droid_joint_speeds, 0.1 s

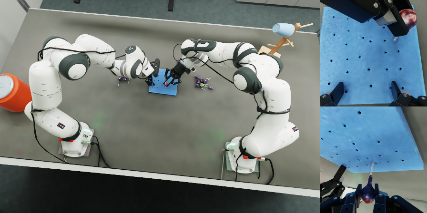R joints 27 41 9 -101 55 115 30, 377 -14 73, -57 58 -58, -59 -78 -20, 26. L joints -25 32 -19 -123 -26 166 77, 431 74 18, -1 -37 -93, -100 5 -1, 85. Camera -200 -5 1206, 34 2 -94, 9 -100 2

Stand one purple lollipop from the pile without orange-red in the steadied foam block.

[0.01, -0.01, -0.02, 0.00, 0.01, -0.02, 0.31, 1.00, 0.00, 0.00, 0.00, 0.00, 0.00, 0.00, 0.00, 0.05]
